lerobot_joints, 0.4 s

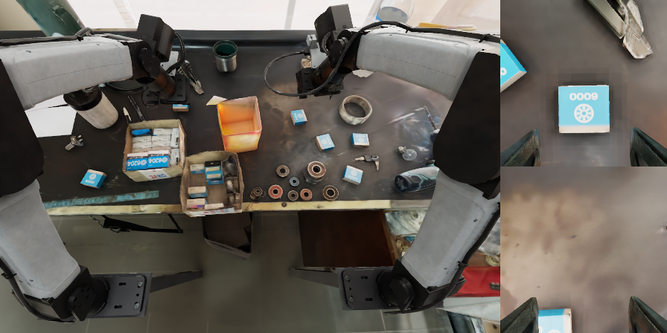R joints 14 123 95 -36 3 5, 500 -192 69, 43 5 -90, 14 -99 1, 62. L joints -16 123 91 -34 -7 -14, 487 190 56, 42 0 -91, -1 -100 0, 63. Camera 52 -2 548, 41 -3 -91, -2 -100 2
{"right_j1.pos": 14.5, "right_j2.pos": 123.3, "right_j3.pos": 94.9, "right_j4.pos": -36.1, "right_j5.pos": 3.3, "right_j6.pos": 5.2, "right_grip.pos": 64, "left_j1.pos": -16.0, "left_j2.pos": 123.0, "left_j3.pos": 91.2, "left_j4.pos": -34.3, "left_j5.pos": -6.6, "left_j6.pos": -13.8, "left_grip.pos": 64}

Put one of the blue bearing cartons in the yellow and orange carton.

{"right_j1.pos": 11.0, "right_j2.pos": 121.8, "right_j3.pos": 92.7, "right_j4.pos": -37.1, "right_j5.pos": -7.5, "right_j6.pos": -17.9, "right_grip.pos": 63, "left_j1.pos": -15.2, "left_j2.pos": 127.9, "left_j3.pos": 92.8, "left_j4.pos": -31.3, "left_j5.pos": -6.3, "left_j6.pos": -13.1, "left_grip.pos": 63}
